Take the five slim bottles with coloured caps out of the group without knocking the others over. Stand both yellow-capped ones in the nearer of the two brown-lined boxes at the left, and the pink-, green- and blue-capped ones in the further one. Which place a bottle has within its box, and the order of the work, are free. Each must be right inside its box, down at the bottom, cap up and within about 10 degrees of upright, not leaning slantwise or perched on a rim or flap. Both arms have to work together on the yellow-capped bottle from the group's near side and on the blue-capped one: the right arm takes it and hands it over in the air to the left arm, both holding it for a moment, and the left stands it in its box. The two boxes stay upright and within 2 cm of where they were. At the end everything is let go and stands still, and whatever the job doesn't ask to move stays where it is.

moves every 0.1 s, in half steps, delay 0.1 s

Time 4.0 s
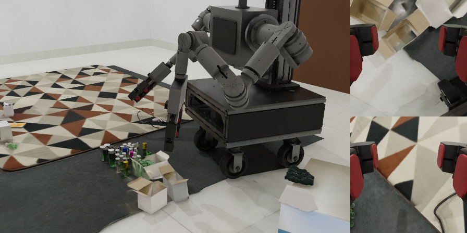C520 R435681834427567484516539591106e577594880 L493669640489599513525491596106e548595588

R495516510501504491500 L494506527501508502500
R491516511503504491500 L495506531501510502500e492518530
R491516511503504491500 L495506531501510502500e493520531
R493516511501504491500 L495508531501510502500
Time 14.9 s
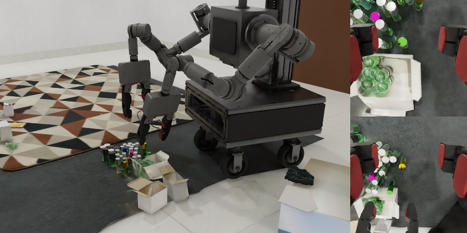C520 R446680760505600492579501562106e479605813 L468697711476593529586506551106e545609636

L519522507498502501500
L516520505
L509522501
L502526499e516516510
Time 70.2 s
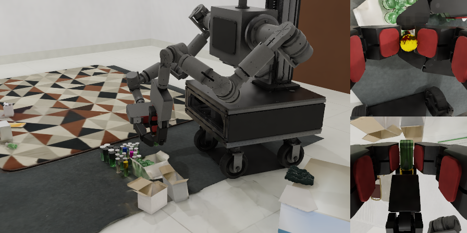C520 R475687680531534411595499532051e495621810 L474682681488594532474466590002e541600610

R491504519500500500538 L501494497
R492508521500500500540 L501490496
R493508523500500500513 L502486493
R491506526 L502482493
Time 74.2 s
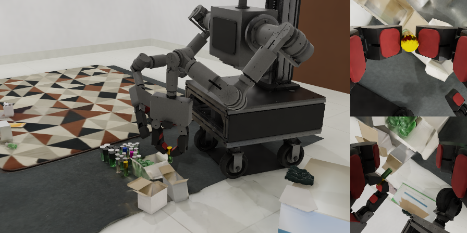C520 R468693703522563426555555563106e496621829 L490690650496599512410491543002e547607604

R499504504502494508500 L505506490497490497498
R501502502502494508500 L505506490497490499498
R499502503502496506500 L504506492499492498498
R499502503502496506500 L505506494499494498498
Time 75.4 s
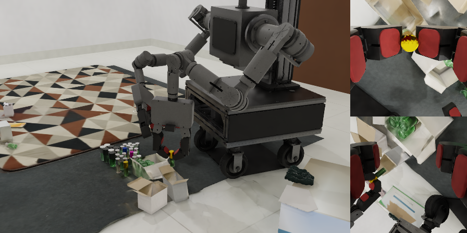C520 R468693704521568430542559569106e496621829 L492693646498600508405496530002e549609605

R499502503501498504500 L503502495499496498498
L501502497498496501498
R500500500501498504500 L501502497498496501498
R499502503501496504500 L501502496500496500498
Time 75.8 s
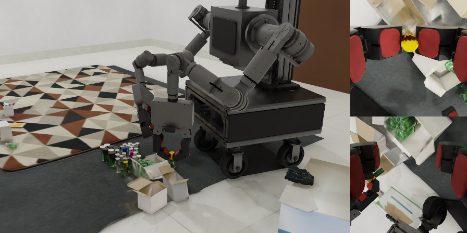C520 R468693704520569430540559570106e496621829 L492694644498600507404496527002e549609605

L503504495499496498498
R501500502501498502500 L503504497499496498498
R501500502501498504500 L503502495500496500498
hold
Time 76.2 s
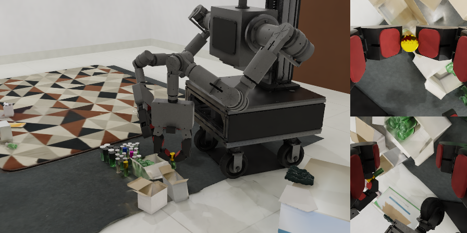C520 R468693704520570431537560571106e496621829 L493694644499600507403497525002e549610605

hold
hold
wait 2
R499502503502492512500 L498512501497498503498
R500504506505484522500 L496524501494498506498
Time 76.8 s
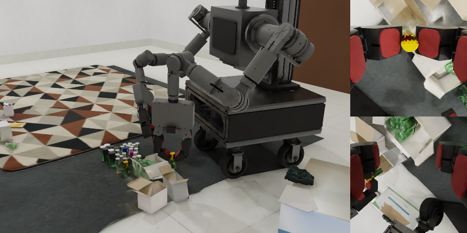C520 R468693704519570432535560572106e495621829 L493695644498600507403497524002e550610605

R500504506505486517500 L498522501495500504498
R498504507504488513500 L498522501
R498502507505486515500 L498526501499500503498
R497502505505484517500 L498528501497500505498
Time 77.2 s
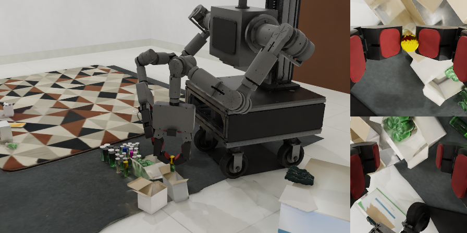C520 R468695706517575436521561577106e495620829 L492699644496600504403495523002e551613606

R499502504504490511500 L502520499
R501502504503490510500 L500520500e513518515
R501502504504486513500 L500526500e514518517
R499504504507486515500 L499530498
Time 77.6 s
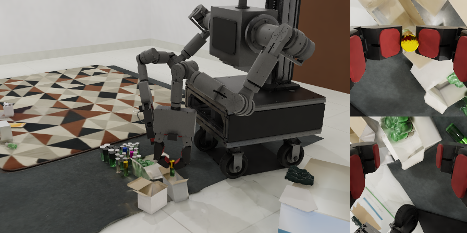C520 R468695707515578440508560580106e493619828 L492704643494600502403494524002e554616607

R499502504504490511500 L500524500
R498502507504486513500 L500524500
R500504506507482517500 L500528500
R500504506507482517500 L501524502
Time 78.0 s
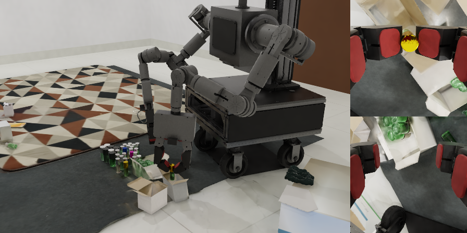C520 R468696708513582444494557582106e491617827 L492710644494600503403494523002e556618608

R500502506508480519500 L500504500498500501514e506510513
R499504509508476520500 L500488500498500501508e502506512
R499504509511472522500 L500482500500500500515
R499504509511472522500 L501484502500500500514
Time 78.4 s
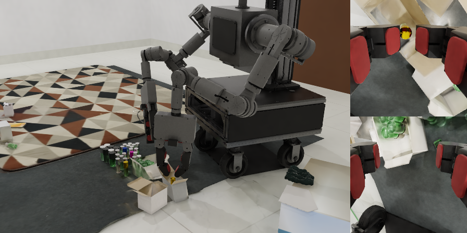C520 R468697710510587451473550583106e489615824 L493710643494600502403494524019e556619609

R499504509511472522500 L500484500500500500509
R499504509513472521500 L498482501500500500516
R499504509512470519500 L500478500500500500509
R499504509512470519500 L500476500500500500513
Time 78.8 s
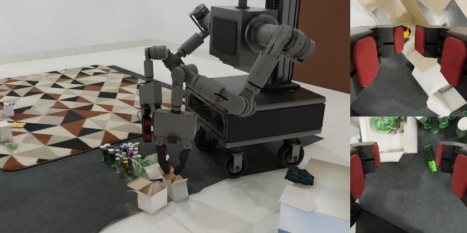C520 R468698712505592460450537578106e486612819 L493707643494600502403494524032e556618609

R498502507511476515500 L500472500500500500522
R499502504508480512500 L501470502500500500521
R499502504507482510500e500498481 L500472500500500500505
R499502504506488506500 L500482500500500500508
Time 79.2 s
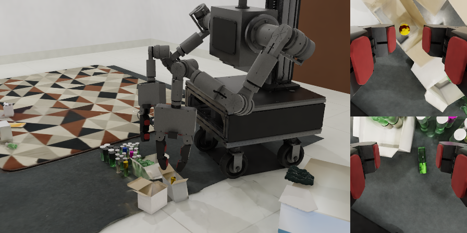C520 R468699714501595467434525571106e483609815 L493701643494600502403494524056e554616610

R501500502504488505500 L500482500500500500540
R499502503504488507500 L500480500500500500540
R499502504506488506500 L498480501500500500523
R501502504506490505500 L500482500500500500525
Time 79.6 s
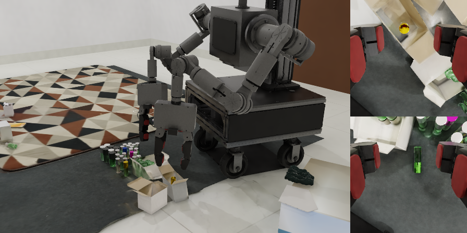C520 R468699714500596471427519565106e483609812 L493697643494600502403494524096e553615610

R501500502504492505500 L500482500500500500511
R501500502504492505500 L500484500
R499502503503494501500 L501492502
R499502503506484506500
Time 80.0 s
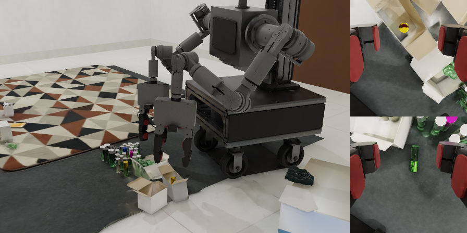C520 R468700715498597474423515561106e482607809 L493694643494600502403494524106e551614610

R500504506512474513500 Le499496490
R500504508515470514500 Le498494488
R500502506514472512500
R499502504509482508500
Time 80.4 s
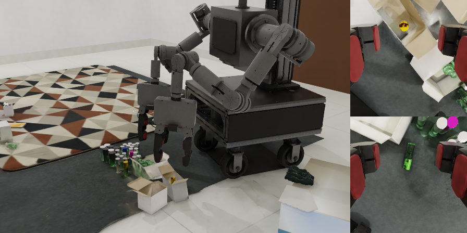C520 R468700716494598481412504548106e481605805 L493694644494600502403494524106e551613609

R500504500503494503500
R500506500
R500506500
R500506500
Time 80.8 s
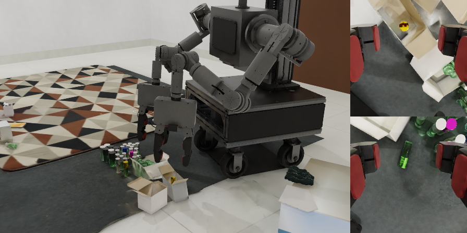C520 R467701717493598484410500543106e481604802 L493694644494600502403494524106e551613609

R500506500
R500506500
R500506500
R500506500
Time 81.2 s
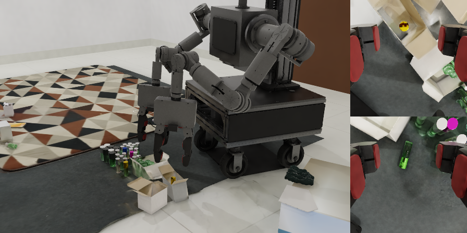C520 R468702717493598484410500543106e481604802 L493694644494600502403494524106e551613609

R500504500
R500504500
R499504498
R499504498
